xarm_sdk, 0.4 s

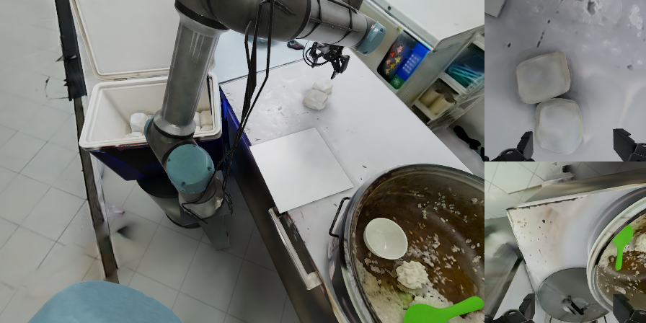R 378 -370 684, 48 -2 -88, 1 100 -2, 88. L 559 664 356, 0 0 -100, -52 86 0, 87. Camera 62 2 1009, 12 47 -88, 97 -24 0
right.set_servo_cartesian([377.5, -369.6, 683.8, -178.8, 28.6, -179.7])
right.set_gripper_position(850)
left.set_servo_cartesian([559.5, 663.9, 356.2, -180.0, 0.0, -148.9])
left.set_gripper_position(845)

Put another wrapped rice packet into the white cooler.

left.set_servo_cartesian([578.0, 652.6, 348.8, -180.0, 0.0, -151.0])
left.set_gripper_position(846)
